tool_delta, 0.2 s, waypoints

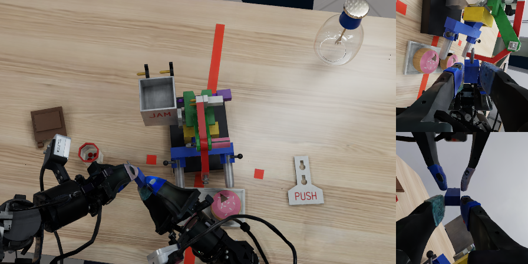R -86 732 161, -73 -31 60, 51 -84 19, 15. L -109 721 174, 69 53 49, 51 -84 19, 19. Camera 895, 0 95 32, 100 0 0

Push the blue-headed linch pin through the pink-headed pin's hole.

R500500499501500499487 L500500500499500500513
